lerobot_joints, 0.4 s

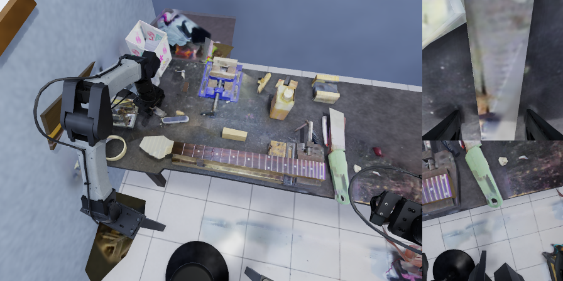R joints -13 77 98 -83 -6 -12, 276 -359 306, 49 -2 -87, 1 -100 2, 98. L joints 10 126 95 -61 0 -69, 403 384 14, -2 0 -100, 98 -18 -2, 50. Camera 60 -26 804, 36 17 -92, 42 -91 0
{"right_j1.pos": -13.1, "right_j2.pos": 76.6, "right_j3.pos": 98.3, "right_j4.pos": -82.8, "right_j5.pos": -5.5, "right_j6.pos": -12.4, "right_grip.pos": 100, "left_j1.pos": 10.4, "left_j2.pos": 125.7, "left_j3.pos": 95.2, "left_j4.pos": -60.7, "left_j5.pos": -0.1, "left_j6.pos": -69.4, "left_grip.pos": 51}

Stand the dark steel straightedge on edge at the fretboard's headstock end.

{"right_j1.pos": -13.1, "right_j2.pos": 76.6, "right_j3.pos": 98.3, "right_j4.pos": -82.8, "right_j5.pos": -5.5, "right_j6.pos": -12.4, "right_grip.pos": 100, "left_j1.pos": 10.1, "left_j2.pos": 126.5, "left_j3.pos": 95.8, "left_j4.pos": -60.4, "left_j5.pos": 0.4, "left_j6.pos": -70.2, "left_grip.pos": 39}
